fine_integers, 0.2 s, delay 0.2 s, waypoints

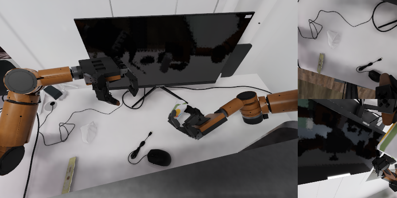R 403 -219 131, 88 46 16, 48 -80 -36, 38, tips -93 -72 150, -112 -133 148, -78 -139 146, -37 -90 43, -19 -109 34. L 448 25 240, -42 -6 -90, 74 -60 -30, 74, tips -95 69 153, -120 146 153, -96 165 151, -37 91 42, -18 109 35. Base. Head -12 55. Camera 96 -13 705, 57 -12 -82, -21 -98 0
40319,-21908,13136,-17093,-892,-18208,3815,-9342,-7239,15001,-11156,-13262,14770,-7836,-13943,14560,-3697,-9010,4326,-1901,-10888,3442,44763,2475,23967,-26174,-13312,6250,7433,-9535,6916,15324,-12027,14624,15348,-9551,16457,15056,-3726,9081,4199,-1849,10919,3516,0,0,0,-2101,9586

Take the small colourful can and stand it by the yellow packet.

40944,-11582,12940,-18997,297,-19089,3433,-9307,-7113,15105,-11095,-13228,14872,-7813,-13944,14634,-3766,-9063,4225,-1930,-10917,3409,44822,2513,23856,-26174,-13312,6250,7333,-9527,6943,15301,-11972,14561,15356,-9546,16451,15056,-3749,9102,4171,-1872,10936,3477,-1,-5,-15,-2033,9450
